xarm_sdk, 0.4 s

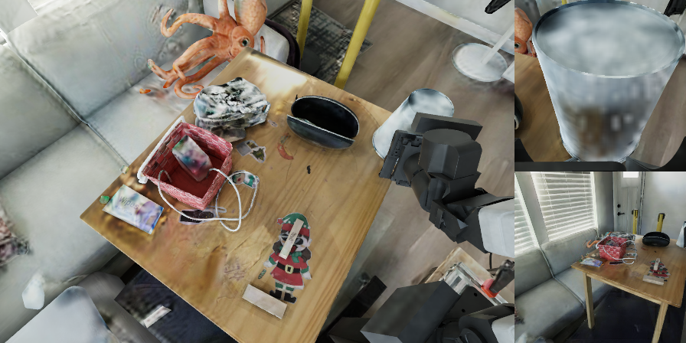R 271 -196 16, 50 -69 -53, -80 -60 3, 56. Camera 255 230 545, 34 -30 -89, -65 -76 1
arm.set_servo_cartesian([271.0, -196.4, 15.6, 176.3, -58.2, -49.9])
arm.set_gripper_position(642)

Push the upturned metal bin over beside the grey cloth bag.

arm.set_servo_cartesian([298.7, -216.3, 31.1, 179.3, -61.1, -28.0])
arm.set_gripper_position(646)
